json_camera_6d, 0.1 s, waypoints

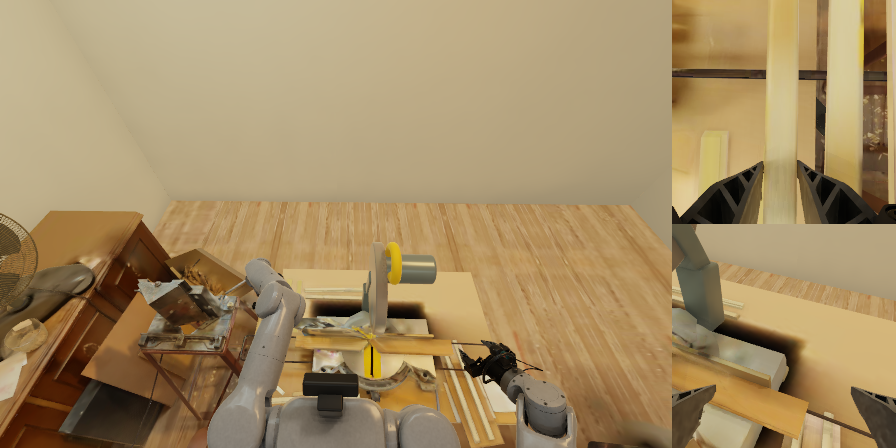R 421 379 908, -22 -18 96, 95 -25 17, 78. L -248 392 1215, 16 86 49, -99 12 11, 19. Camera 1239, -2 -66 -75
{"right": {"position": [0.421, 0.379, 0.908], "rotation": [-0.208, -0.952, -0.226, 0.953, -0.249, 0.171], "gripper": 0.078}, "left": {"position": [-0.248, 0.392, 1.215], "rotation": [-0.035, 0.503, -0.863, -0.986, 0.122, 0.110], "gripper": 0.019}}

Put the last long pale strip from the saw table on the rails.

{"right": {"position": [0.421, 0.379, 0.908], "rotation": [-0.208, -0.952, -0.226, 0.953, -0.249, 0.171], "gripper": 0.078}, "left": {"position": [-0.249, 0.392, 1.214], "rotation": [-0.034, 0.504, -0.863, -0.986, 0.123, 0.111], "gripper": 0.032}}
